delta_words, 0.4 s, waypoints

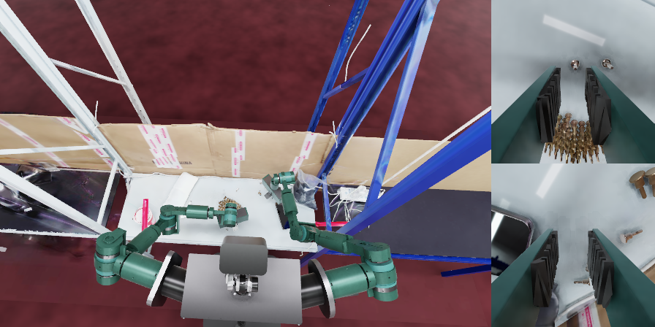R 170 1471 558, 5 99 10, -58 -5 81, 23. L -50 1447 383, 1 100 0, -96 1 -29, 19. Camera 1517, 1 89 46, 100 -1 0

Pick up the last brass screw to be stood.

R right 22 up 15 away 38 tipaway 6 ccw 5 tipright 8 close 1 L left 3 down 3 near 1 tipaway 0 close 1
